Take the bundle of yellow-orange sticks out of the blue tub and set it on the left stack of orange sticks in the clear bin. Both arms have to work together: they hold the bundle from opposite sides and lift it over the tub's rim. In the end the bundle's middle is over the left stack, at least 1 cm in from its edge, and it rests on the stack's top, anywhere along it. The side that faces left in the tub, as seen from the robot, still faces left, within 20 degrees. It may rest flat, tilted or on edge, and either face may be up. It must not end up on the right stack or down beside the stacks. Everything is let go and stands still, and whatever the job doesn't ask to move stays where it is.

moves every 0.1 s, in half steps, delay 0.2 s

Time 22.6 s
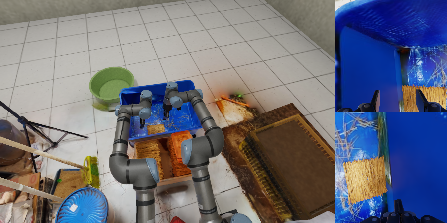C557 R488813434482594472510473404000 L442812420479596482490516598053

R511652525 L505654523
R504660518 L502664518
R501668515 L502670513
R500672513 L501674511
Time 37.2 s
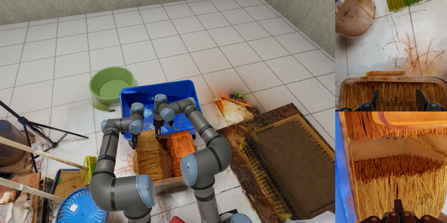C557 R475793377491589455513456411000 L437792363484591463486535592053

R517536358494498494500 L546546361494500487500
R513538388 L542546392497500490500
R507544418 L535548423498500493500
R501546441 L530550445
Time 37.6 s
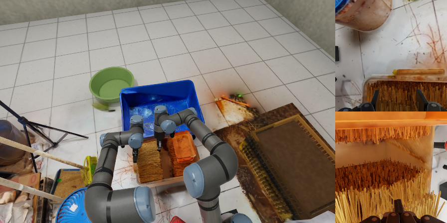C557 R479798358496588452511453413000 L440797344488590459487539591053

R497544461 L527546465
R495540473 L522542478
R493534483 L521534488
R491530489 L519530494
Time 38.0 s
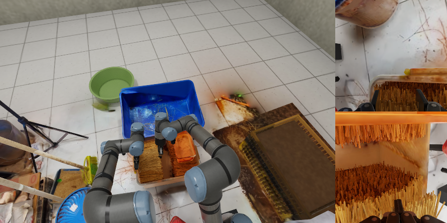C557 R480803352496587452511452413000 L442803337489590459488540591053

R490524492 L518526498
R489520494 L517522500
R493512496 L511514499
R497508497 L507510498
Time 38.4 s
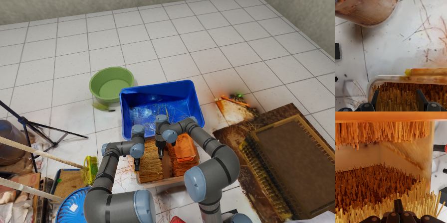C557 R481807351496588452511452413000 L442806337489590459488540591053

R505504498 L499506497
R513502500 L491504497
R515500501 L487502495
R516498501 L482500496
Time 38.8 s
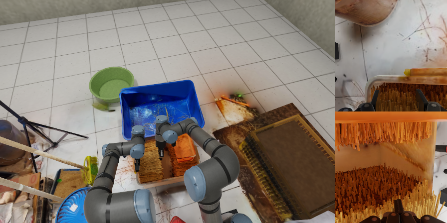C557 R481808351496587452511452413000 L442807337490591459488540591053

R516498501 L482498496
R512498502 L486498497
R506500500 L492496499
R504500499 L494496498
